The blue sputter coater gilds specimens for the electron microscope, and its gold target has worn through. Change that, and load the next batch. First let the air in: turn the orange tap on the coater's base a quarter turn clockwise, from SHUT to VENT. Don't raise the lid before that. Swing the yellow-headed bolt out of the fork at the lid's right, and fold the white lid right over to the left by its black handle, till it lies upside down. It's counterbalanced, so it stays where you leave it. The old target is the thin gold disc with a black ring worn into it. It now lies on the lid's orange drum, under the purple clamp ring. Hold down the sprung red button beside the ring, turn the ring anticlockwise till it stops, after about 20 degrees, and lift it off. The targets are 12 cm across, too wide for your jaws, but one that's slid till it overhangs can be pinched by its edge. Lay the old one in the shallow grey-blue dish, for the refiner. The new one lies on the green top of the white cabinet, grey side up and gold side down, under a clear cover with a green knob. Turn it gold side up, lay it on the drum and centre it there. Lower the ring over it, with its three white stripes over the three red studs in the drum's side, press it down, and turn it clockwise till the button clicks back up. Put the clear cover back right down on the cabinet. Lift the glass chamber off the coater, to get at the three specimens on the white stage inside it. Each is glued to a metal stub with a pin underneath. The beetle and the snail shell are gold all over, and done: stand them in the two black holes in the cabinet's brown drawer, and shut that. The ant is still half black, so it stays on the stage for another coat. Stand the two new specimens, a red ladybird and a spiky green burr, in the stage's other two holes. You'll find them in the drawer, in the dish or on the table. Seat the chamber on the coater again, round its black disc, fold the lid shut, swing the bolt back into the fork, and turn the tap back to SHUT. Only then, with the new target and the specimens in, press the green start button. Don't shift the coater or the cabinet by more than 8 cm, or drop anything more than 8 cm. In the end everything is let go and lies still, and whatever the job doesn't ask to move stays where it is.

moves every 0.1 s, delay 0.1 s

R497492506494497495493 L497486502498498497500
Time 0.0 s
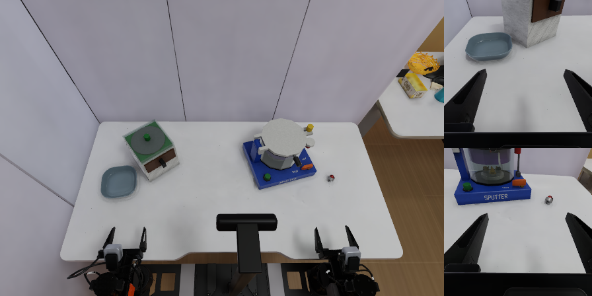C558 R594707307496504600600495504094 L430711306498513599600500502094

R493485512489495489493 L494472504496496495500
R491479519487493488490 L494466508493496495493
R494478523487494489492 L494469511490496495493
R493481529487491490489 L495471515488496495492
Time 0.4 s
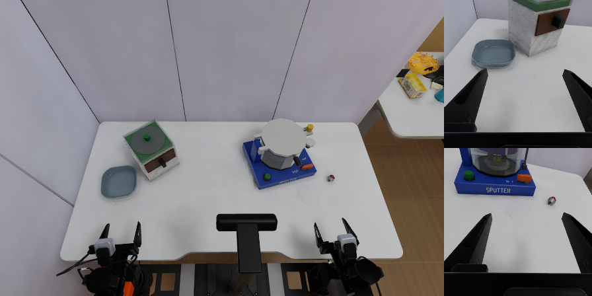C558 R591702312490520598597482513084 L427700308494517598599492508090

R494484532488490490493 L496471518488497495495
R494490534488489491491 L497473522487496495494
R508491537489496493493 L503475525487499496495
R504497536489494495491 L502478528488497497493
